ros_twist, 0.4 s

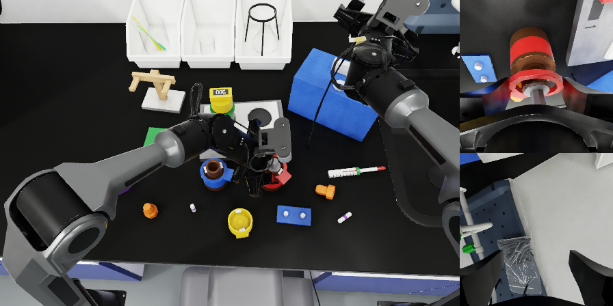R 530 -250 281, 91 -34 -25, 40 87 29, 86. L 300 -50 80, 12 -54 -83, 99 2 13, 63. Camera -9 4 697, 48 6 -87, 4 -100 -4

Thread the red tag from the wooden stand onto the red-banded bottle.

right_twist: {linear: {x: 0.000, y: 0.000, z: 0.000}, angular: {x: 0.00, y: 0.00, z: 0.00}}
right_gripper: {position: 0.086}
left_twist: {linear: {x: 0.002, y: -0.003, z: -0.018}, angular: {x: -0.02, y: -0.01, z: 0.02}}
left_gripper: {position: 0.023}
